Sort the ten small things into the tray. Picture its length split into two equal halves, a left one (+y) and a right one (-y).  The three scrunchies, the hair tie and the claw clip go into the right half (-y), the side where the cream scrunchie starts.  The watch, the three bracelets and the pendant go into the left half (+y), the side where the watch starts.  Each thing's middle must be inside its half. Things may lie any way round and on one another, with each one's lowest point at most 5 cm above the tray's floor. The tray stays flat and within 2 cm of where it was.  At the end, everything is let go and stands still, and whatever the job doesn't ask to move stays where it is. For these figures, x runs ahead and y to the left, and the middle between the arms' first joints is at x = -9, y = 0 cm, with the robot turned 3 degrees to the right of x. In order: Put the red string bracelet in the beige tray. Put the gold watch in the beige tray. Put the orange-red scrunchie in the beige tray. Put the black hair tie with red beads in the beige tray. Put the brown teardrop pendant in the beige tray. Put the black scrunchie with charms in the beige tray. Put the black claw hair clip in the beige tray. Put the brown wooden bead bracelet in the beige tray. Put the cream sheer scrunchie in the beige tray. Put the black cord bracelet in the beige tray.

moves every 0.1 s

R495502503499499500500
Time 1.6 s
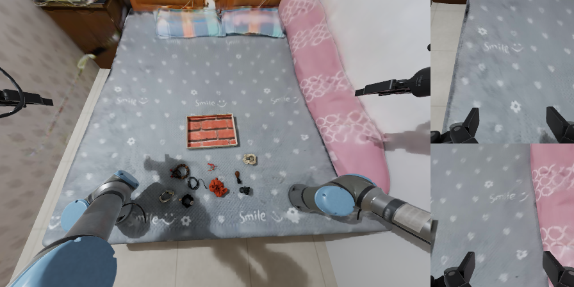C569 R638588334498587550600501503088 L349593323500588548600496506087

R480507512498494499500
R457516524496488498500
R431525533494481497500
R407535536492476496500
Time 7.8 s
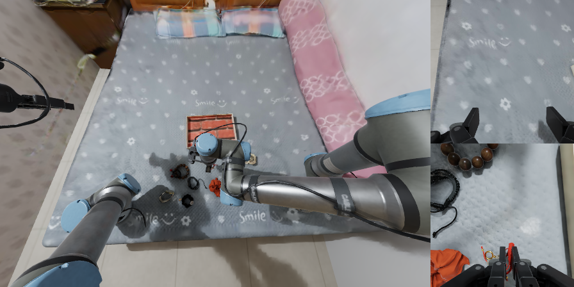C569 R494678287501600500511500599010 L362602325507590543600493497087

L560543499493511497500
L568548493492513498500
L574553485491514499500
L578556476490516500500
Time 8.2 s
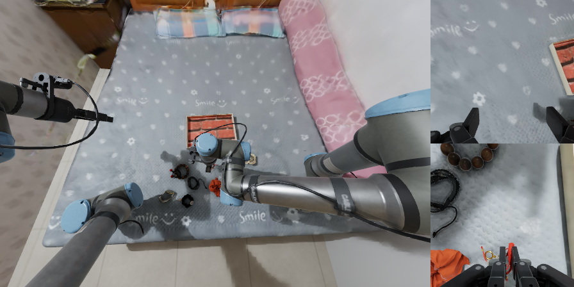C569 R494678287500600500511500599010 L387619321516594532598490481087

L579558467490516501500
L578559457490517502500
L574559447491516503500
L567559437491517505500
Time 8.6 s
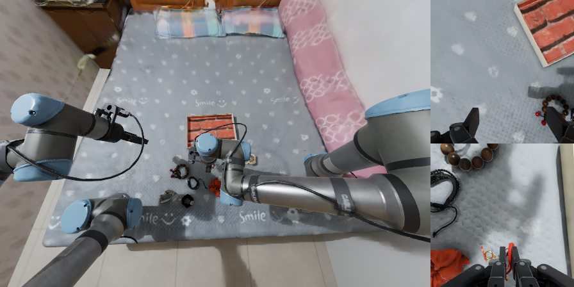C569 R494678287500600500511500599010 L415641305518597516592489462087

L558557430492517506500
L548555425493517507500
L538552423494516507500
L527548424495515507500
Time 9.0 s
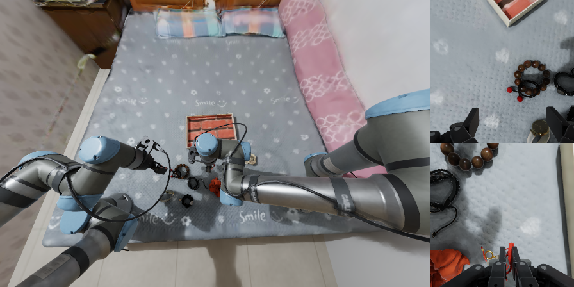C569 R494678287500600500511500599010 L432661278512599504583492445087

L517544428497514507500
L509538433498513507500
L502534440499512507500
L498528449499510506500
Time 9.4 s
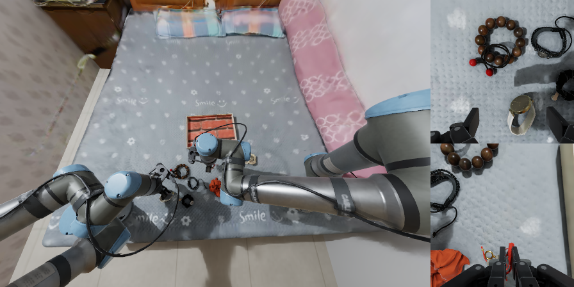C569 R494678287500600500511500599010 L436674254504600500573497432087

L495523460500508504500
L495516471500506503500
L496510483500504502500
L498504493
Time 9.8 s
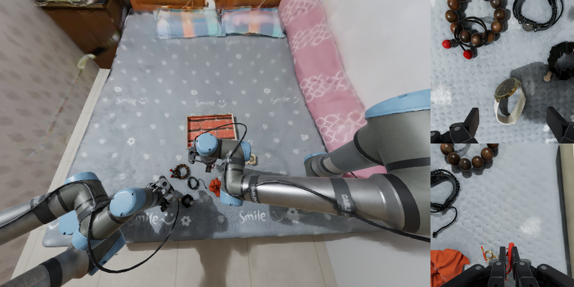C569 R494678287500600500511500599010 L434680244500600500568500427087

L499501498
hold
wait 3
R496499508500501500490
R487498528500503500490
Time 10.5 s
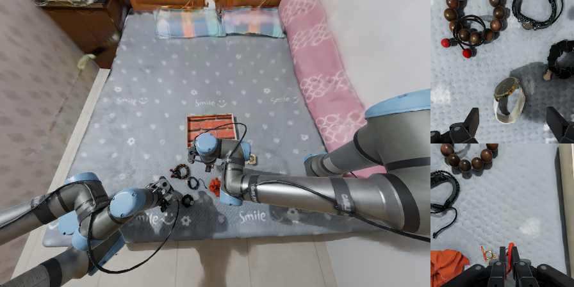C569 R493678289500600500512500599010 L434680243500600500568500427087

R478498557500507500490
R473499584500509500490
R476501603500511500490
R483502612500511500490
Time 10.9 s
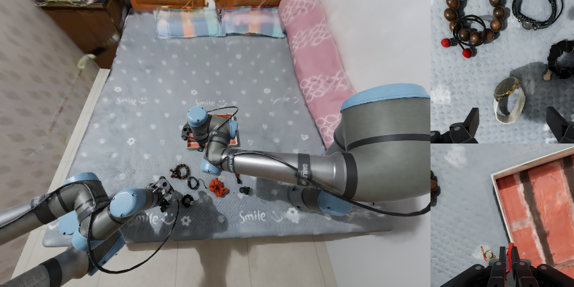C569 R483677319500600500523500597010 L434680243500600500568500427087

R494504608500511499490
R502506590500509499490
R505506559500506499490
R504505527
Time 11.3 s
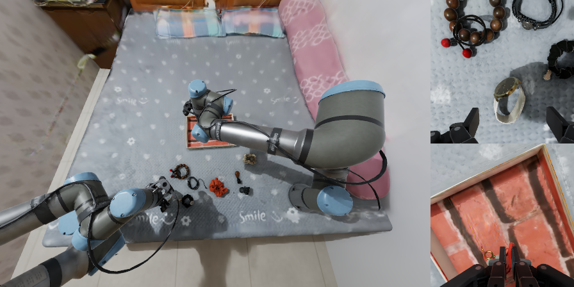C569 R483678348500600500533500594010 L434680243500600500568500427087

R502503508
R501502501
R501502501
R501502501
R501502501
R501502501
R501502501
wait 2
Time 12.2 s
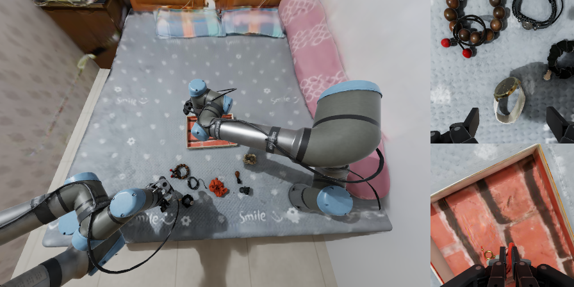C569 R483678349501600500534500594010 L434680243500600500568500427087

hold
hold
R500506499 L499506500500501500488
R499511498500499500491 L498512500500502500488
R499516498 L498517501500502500489
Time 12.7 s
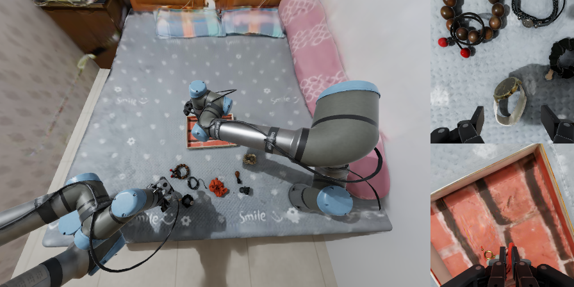C569 R483681349501600500533500594010 L434683243500600500567500426076

R499517498 L498516501
R500513498 L499516501
R500509498 L500516500
R500505499 L500517500
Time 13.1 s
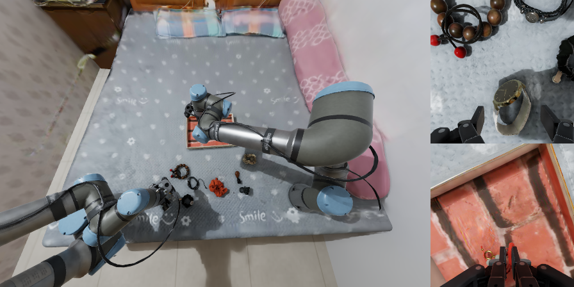C569 R483685349501600500533500594010 L433688243500600500567500425076

R499506499 L500517500
R499506499 L500511501
R500506498 L500506501
R500505498
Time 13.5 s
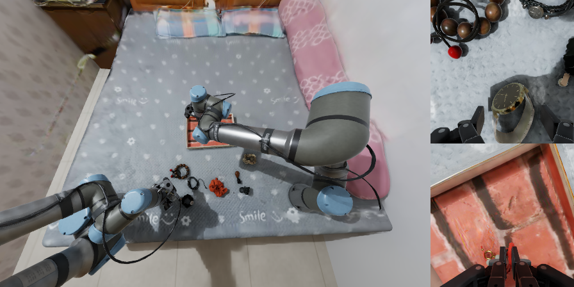C569 R483686349501600500533500594010 L433692243500600500567500425076

R500505498
R499506499 L500500500500501500460
R500506499 L500500500500501500460
R500506499 L500500500500500500460
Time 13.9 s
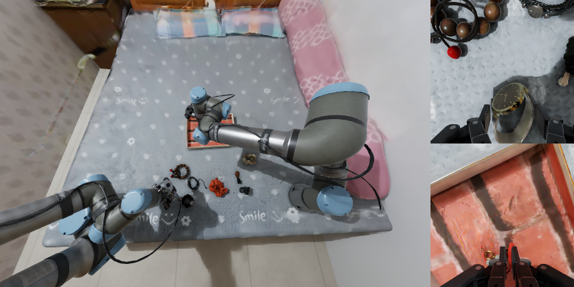C569 R483688349501600500533500594010 L433692243500600500566500425058

R500505499 L500500500500500500460
R500504499500499500514 L500495500500500500460
R500502499500499500514 L500490500500500500460
R500500499500500500514 L501490501500500500460
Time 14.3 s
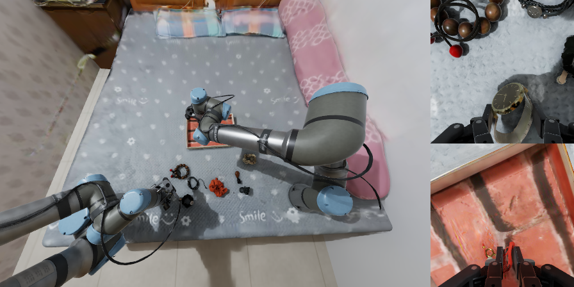C569 R483689349501600500532500595020 L433690243500600500566500425055

R500500499500500500506 L501491501
L501491501
L501491501
R499494499 L501490501
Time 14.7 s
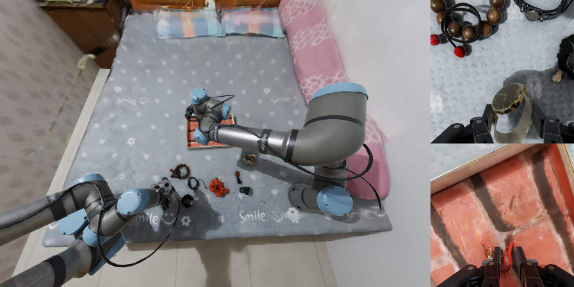C569 R483689349501600500532500595023 L433688243500600500566500425055

R499488499 L501488501
R499483499 L501485501
R499482499 L501485501
R499482499500500501540 L501485501
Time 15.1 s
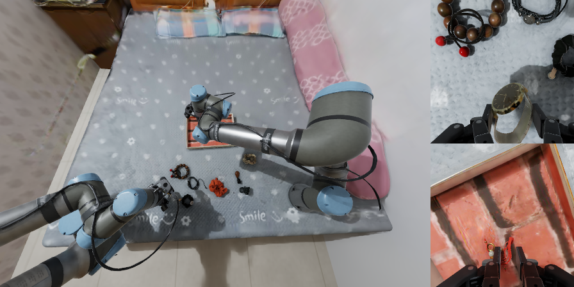C569 R483685349501600500532500595023 L433683243500600500566500425055

R499482499500500501540 L501485501
R499487499500500501540 L501491501
R499493500500500500540 L501496501
R499497500500500500535
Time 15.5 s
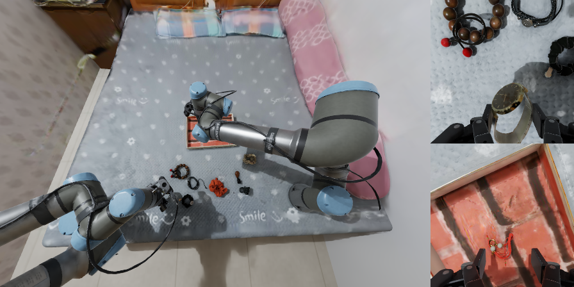C569 R483681348500600500532500595069 L433680243500600500566500425055

R499498500500500500522
R500500500500500500510
hold
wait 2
R497499488
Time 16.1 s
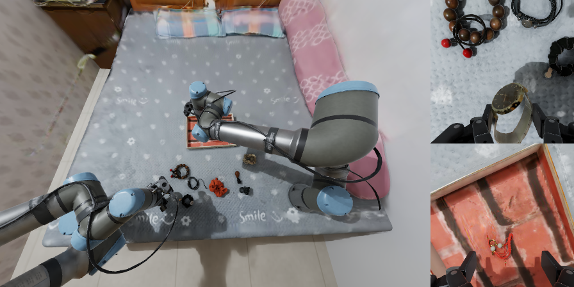C569 R483681348500600500532500595085 L433680244500600500566500425055

R492498456
R488495412
R491494374
R502494353
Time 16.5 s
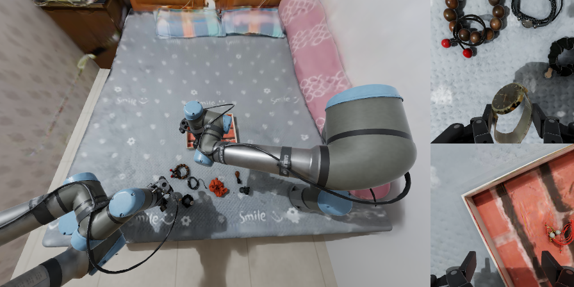C569 R480680322501600500532500595085 L433680244500600500566500425055

R519498348
R535500358
R545503380
R544504409
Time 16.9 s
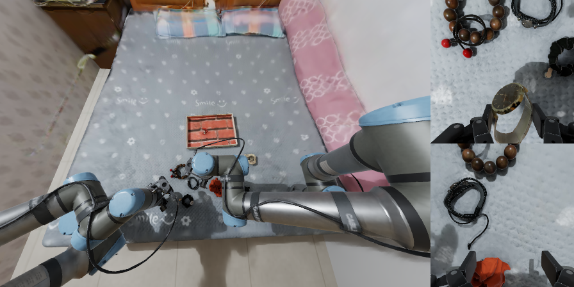C569 R493681266501600500532500595085 L433680244500600500566500425055

R531503444
R514501476
R503499494
hold
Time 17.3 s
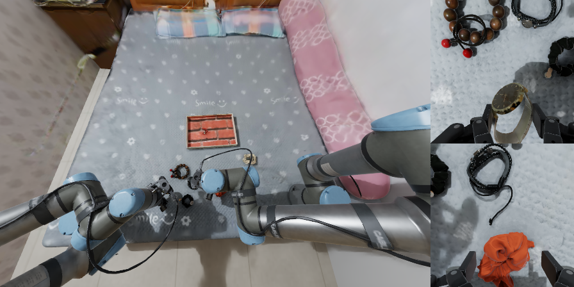C569 R499681257500600500532500595085 L433680244500600500566500425055

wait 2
L501499501500499500490
L505496506500496500490
L510493514500491500490
L516490522500485500490
L520488530500480500490
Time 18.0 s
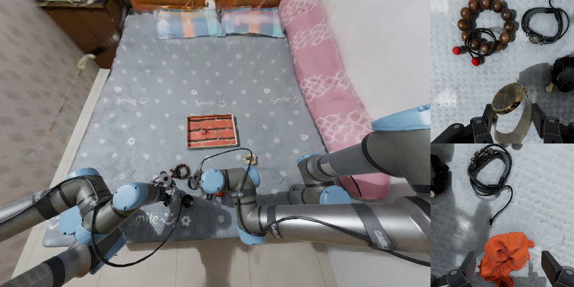C569 R499681257500600500532500595085 L438677250500600500575500434055

L525486537500477500490
L527486545500474500490
L529486551500470500490
L530488557500467499490
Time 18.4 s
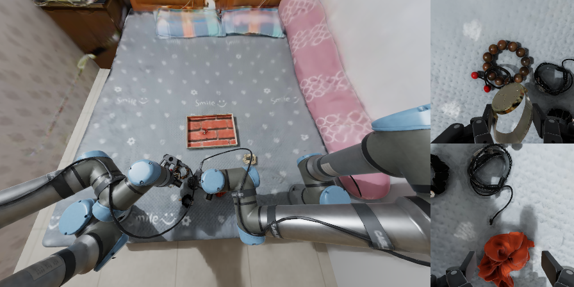C569 R498681257500600500532500595085 L448672267500600501593500463055

L530490562500466499490
L530492568500465500490
L528495571500463500490
L525499574500462500490
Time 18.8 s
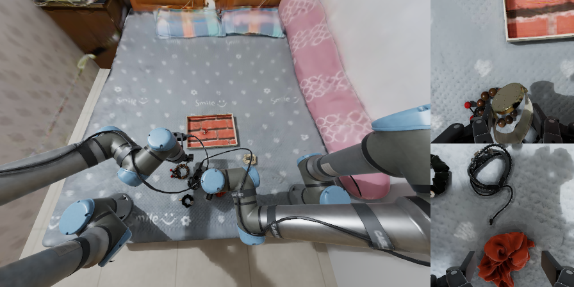C569 R498681257500600500532500595085 L458669292500600501600500508055

L521503575500463500490
L519506576499464500490
L515510573499465500490
L511513570499466500490
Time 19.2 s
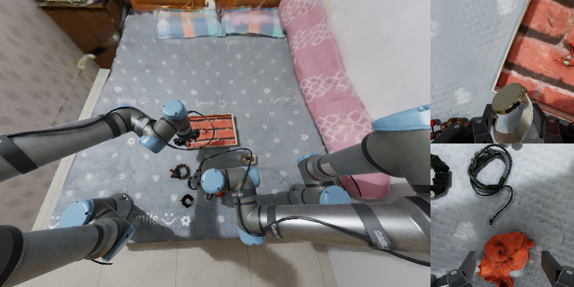C569 R498681257500600500532500595085 L465671319500600501586500552055

L508514566500468500490
L505515561500471500490
L503515554500474500490
L501515546499478500490
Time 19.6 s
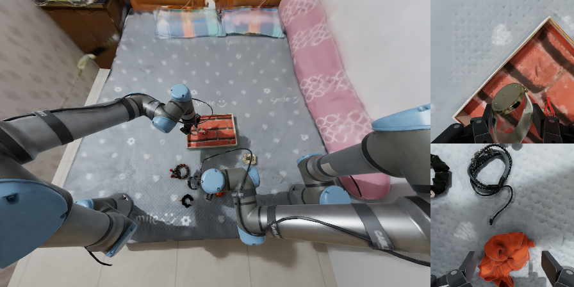C569 R498681257500600500532500595085 L466677341500600501562500579055

L500513537499482500490
L499510526499487500490
L499506516500492500490
L500503506500496500490
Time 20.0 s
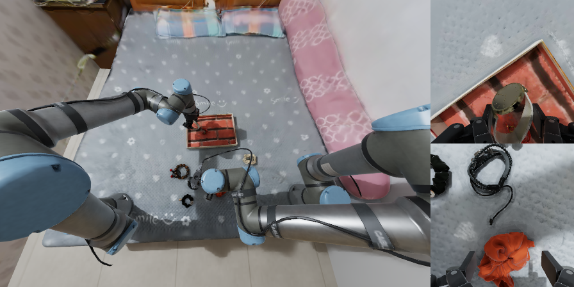C569 R498681257500600500532500595085 L466680351500600500549500587055

hold
hold
hold
hold
R499503499500495500500 L500506499
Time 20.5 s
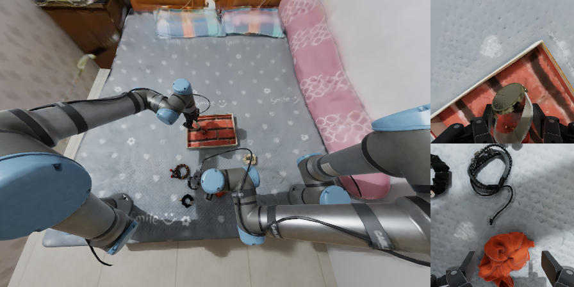C569 R498681257500600500532500595085 L466680351500600500548500588055

R497505498500491500500 L500512498
R497511498500492500500 L500517498
R499515499500497500500 L500517498
R501518500 L500513499
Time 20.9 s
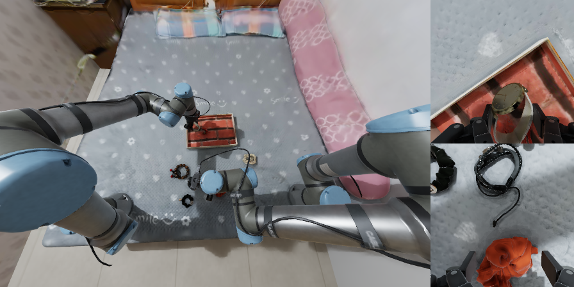C569 R498685256500600500525500597085 L466685351500600500548500588055

R501518501 L499509499
R501518500 L500507499
R501518500 L499507499
R501513501 L500507499
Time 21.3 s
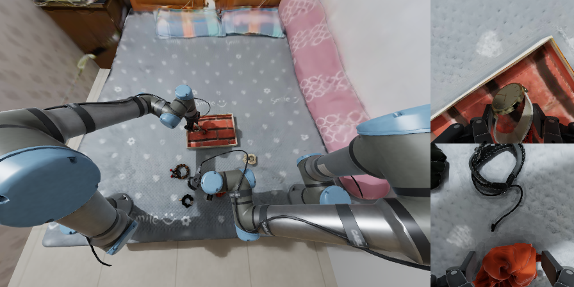C569 R498690256500600500525500597085 L466688350500600500548500588055

R501507501 L499507499
R501503501 L500507499
R501502501 L499507499
R501501501500500500460 L500506499
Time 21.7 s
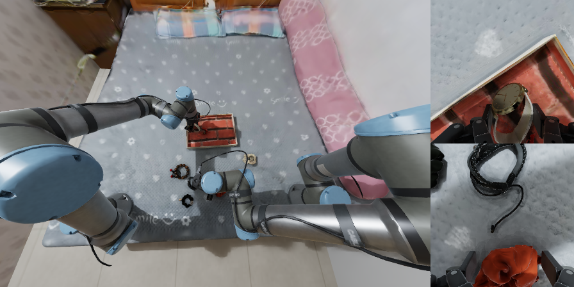C569 R498691256500600500525500597085 L466690350500600500548500588055

R501501501500500500460 L499506499
R501501501500500500460 L500504499500500500514
R501501501500500500460 L499502499500500500514
R501496501500500500460 L500501500500500500514
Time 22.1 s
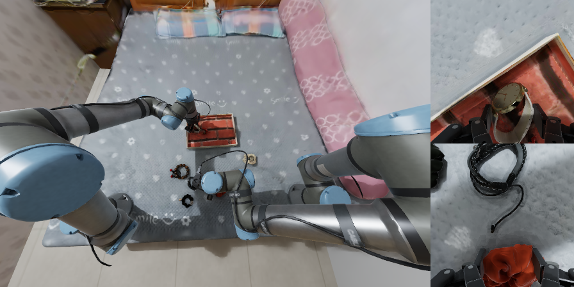C569 R498691256500600500525500597061 L466691350500600500548500588063

R501490501500500500460 L499501499499500500511
R501486500500500500460 L500494500
R499485500 L500488500
R499486500 L500483501
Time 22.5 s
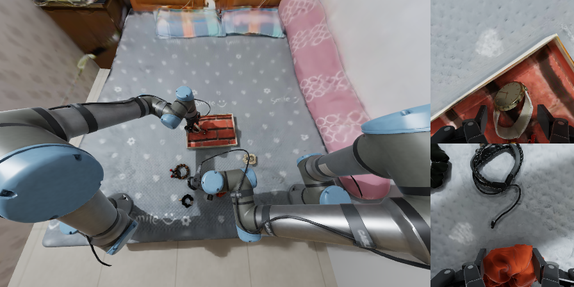C569 R498687256500600500525500597061 L466689350499600499548501588068

R499485500 L500482500
R499485500 L500482500
R499485500 L500482500
R499486500 L500482500501500499495
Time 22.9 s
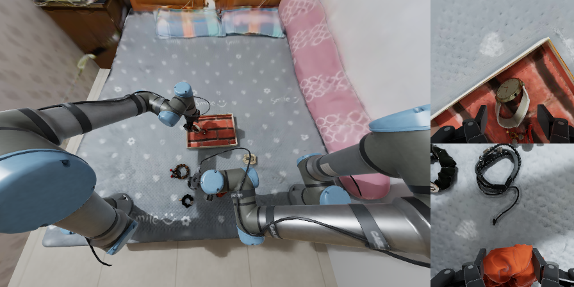C569 R498682256500600500525500597061 L466683350499600499548501588068

R500486500 L500482500501500499495
R499490500 L500488500500500500495
R499495500 L499495500
hold
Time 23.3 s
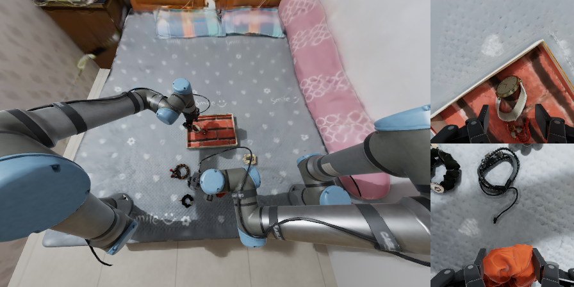C569 R498679256500600500525500597061 L466679350500600500548500588063

hold
hold
L499499494
L498495477500502500500
L495490452500503500500
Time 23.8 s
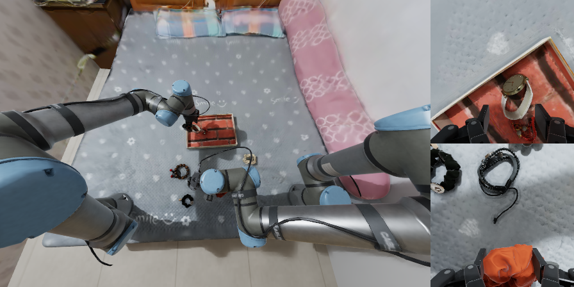C569 R498678256500600500525500597061 L466679345499600499549501587063

L491485429501505499500
L485487411501506499500
L479490400501507499500
L474496395500507500500
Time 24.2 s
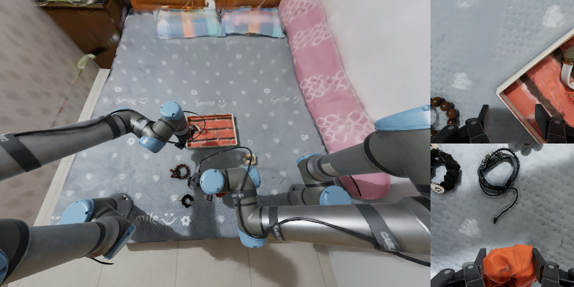C569 R498678256500600500525500597061 L459675313500600500556500583063

L469502397500507500500
L467507406500507500500
L467510419501506500500
L473510438501505500500
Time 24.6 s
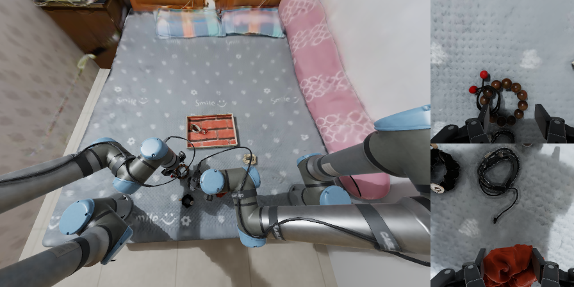C569 R498679256500600500525500597061 L448678280500600500562500578063

L482508461
L492504484
L498501496
hold
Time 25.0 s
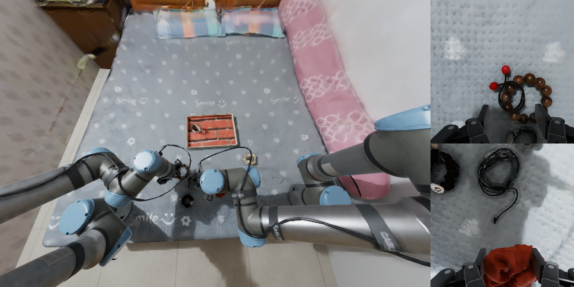C569 R498679256500600500525500597061 L445679273500600500564500577063

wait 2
R500500509500502500490
R499500535500508500490
R499500571500516500490
R505499605500524500490
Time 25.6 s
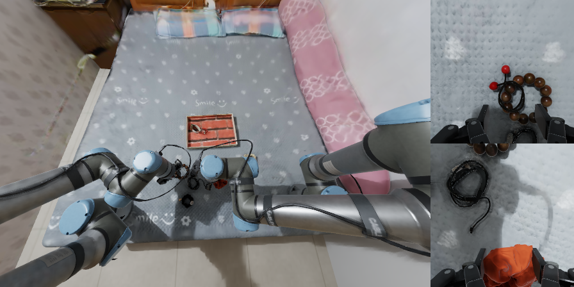C569 R497678272500600500537500593061 L445679273500600500564500577063

R516499627500528499490
R530500637500531499490
R542501634500530500490
R550501620500528500490
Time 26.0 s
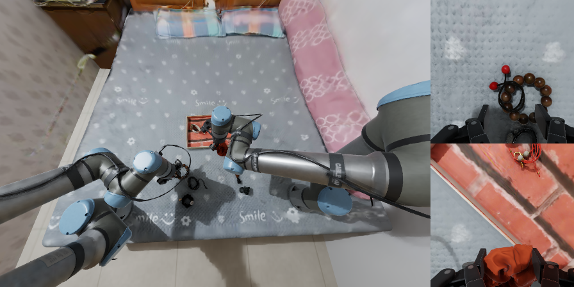C569 R509678321500600500569500573061 L445679273500600500564500577063

R548501595500522500490
R535501560500514500490
R516501526500506500490
R504500506
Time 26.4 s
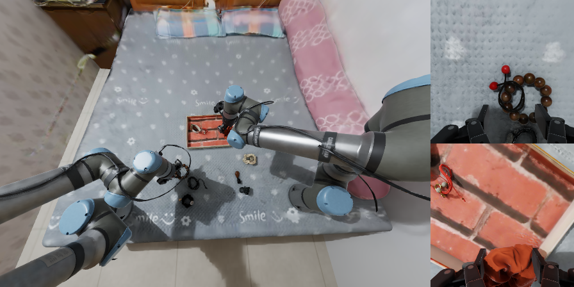C569 R520679341500600500580500560061 L445679273500600500564500577063

hold
hold
hold
R499506499 L500506501
R499512499500501500490 L500512502
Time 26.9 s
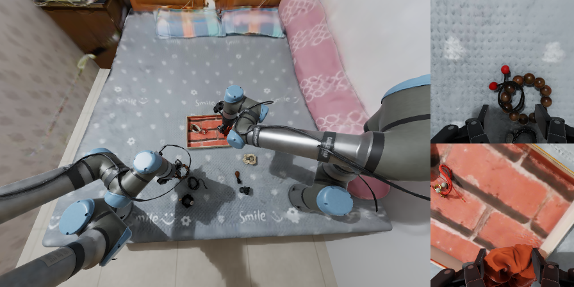C569 R520680341500600500580500560061 L445680273500600501564500577063

R498516499 L499516502
R499517499 L498516502
R499514499 L498517501
R500512499 L499517501
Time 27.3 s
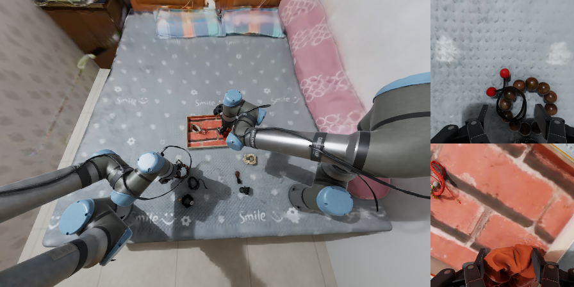C569 R519685341500600500580500560061 L444686273500600501564500577063

R500510499 L500515500
R500511499 L500513500
R499511500 L500508500
R499511500 L500504500
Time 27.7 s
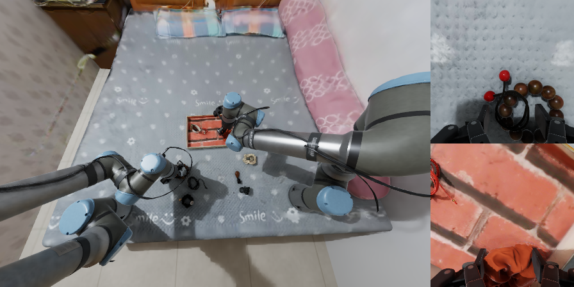C569 R519689341500600500580500560061 L444690273500600501564500577063

R499507500500500500514 L500500500499500500460
R500503499500500500514 L500500500499500500460
R500500499500500500514 L500500500500500500460
R500500499500500500510 L500500501500500500460
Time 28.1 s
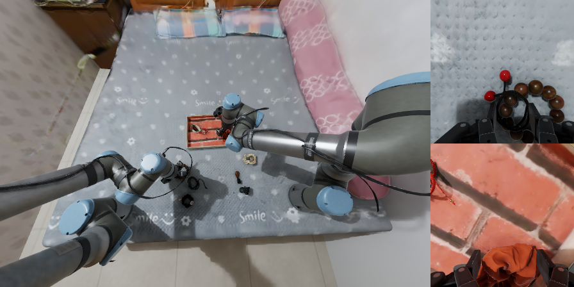C569 R519690341500600500580500560075 L444690273500600500564500577045

R499495499 L500494500500500500460
R499490499 L500488500500500500460
R500486500 L500483500500500500460
R499485501 L500483501
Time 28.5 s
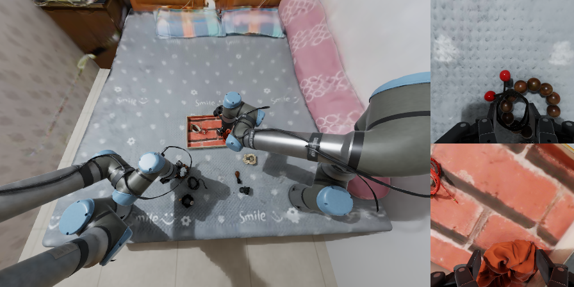C569 R520687341501600499580500560074 L444686273500600500564500577045

R499485501 L500483501
R499486500 L501483501
R499486500 L501483501
R499486500 L500483501
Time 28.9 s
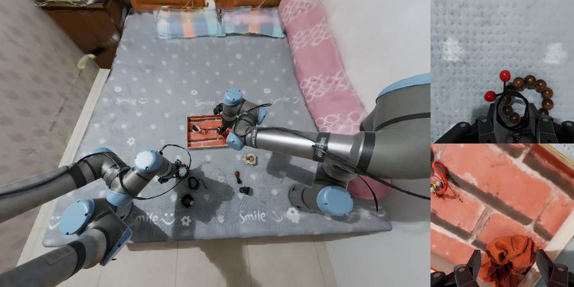C569 R520682341501600499580500560074 L444680273499600500564501577045

R499485501501500500470 L500483501
R499485500500500500470 L500483501
R499490500500500500470 L501489501
R499495500500500501486 L500495501
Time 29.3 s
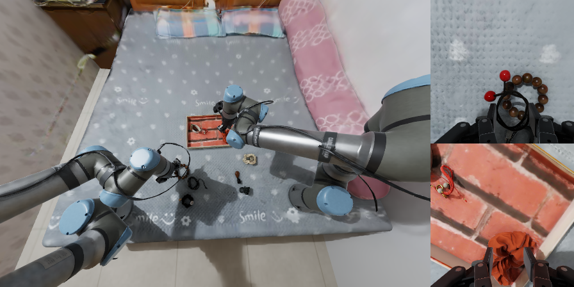C569 R519678341501600499580500560044 L444675273499600500564501577045

hold
hold
hold
R500499497
R498498488500502500500
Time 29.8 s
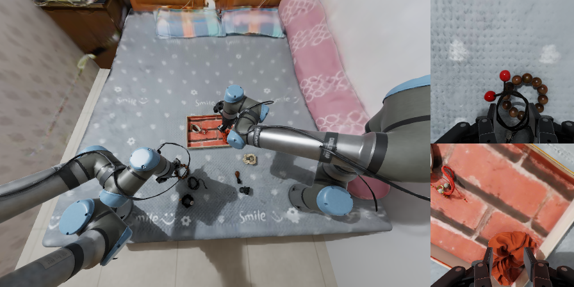C569 R519678340500600500580500559044 L444675273500600500564500577045

R495496473500505500500
R493495458500507500500
R494494445500509500500
R497494437500510500500
